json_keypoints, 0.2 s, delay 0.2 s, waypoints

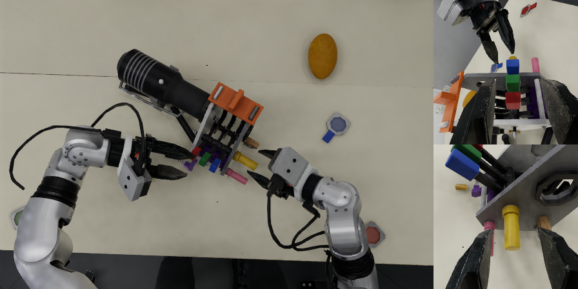R 292 -61 127, 44 76 -49, 87 -49 2, 38. L 276 73 175, -9 -93 -35, -59 33 -74, 38. Camera 144 13 840, 25 1 -97, 3 -100 0
{"right": {"points": [239.3, -151.5, 185.2, 266.8, -46.6, 126.3, 316.9, -74.9, 127.4]}, "left": {"points": [286.7, 185.5, 216.7, 258.8, 83.0, 153.8, 292.8, 63.9, 196.3]}}

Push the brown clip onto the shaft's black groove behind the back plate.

{"right": {"points": [237.9, -154.3, 192.7, 264.8, -49.0, 134.4, 314.9, -76.9, 135.3]}, "left": {"points": [268.5, 182.9, 260.3, 247.5, 92.9, 180.4, 268.2, 69.7, 214.4]}}
